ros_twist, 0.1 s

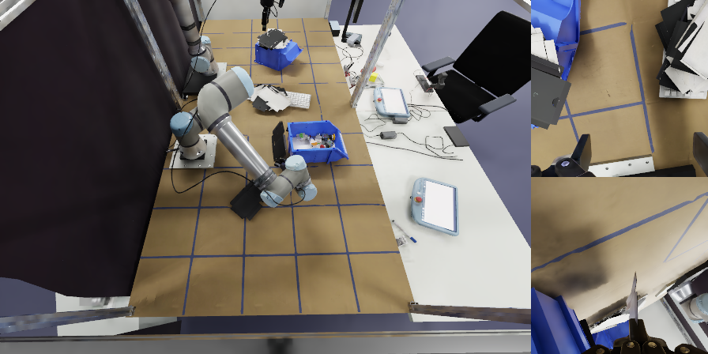R 497 -499 101, -31 85 -43, -88 -8 47, 1. L 431 261 369, -9 3 -100, -17 -99 -2, 87. Camera 421 -1131 1018, 0 49 -87, 100 -1 -1

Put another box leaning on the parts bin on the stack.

right_twist: {linear: {x: -0.152, y: -0.266, z: 0.026}, angular: {x: 0.07, y: 0.01, z: -0.48}}
right_gripper: {position: 0.000}
left_twist: {linear: {x: 0.000, y: 0.000, z: 0.000}, angular: {x: 0.00, y: 0.00, z: 0.00}}
left_gripper: {position: 0.087}
